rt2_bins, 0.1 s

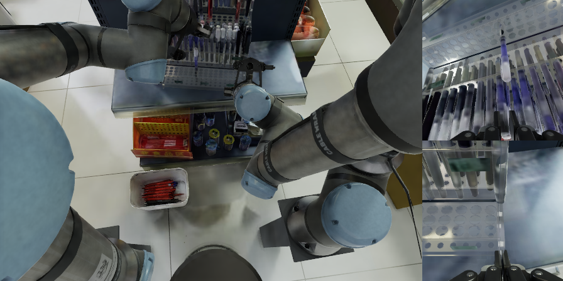R 451 -197 581, 65 -16 -74, -23 -97 1, 4. L 553 -64 747, 51 -34 -79, 57 82 1, 14. Camera -21 -15 1250, 41 -6 -91, -15 -99 0

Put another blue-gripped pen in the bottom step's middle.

0 128 128 128 128 128 128 254 128 128 128 128 128 128 214
